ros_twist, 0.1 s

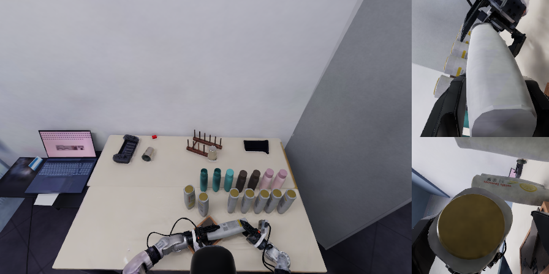R 272 -136 119, 65 72 23, 25 8 -96, 81. L 240 -33 127, 22 -97 -3, -36 -5 -93, 39. Camera -43 44 1009, 69 -4 -72, -4 -100 2

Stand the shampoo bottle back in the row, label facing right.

right_twist: {linear: {x: 0.008, y: 0.008, z: 0.004}, angular: {x: 0.21, y: 0.06, z: -0.68}}
right_gripper: {position: 0.082}
left_twist: {linear: {x: 0.000, y: 0.004, z: 0.001}, angular: {x: 0.30, y: -1.32, z: -0.01}}
left_gripper: {position: 0.015}
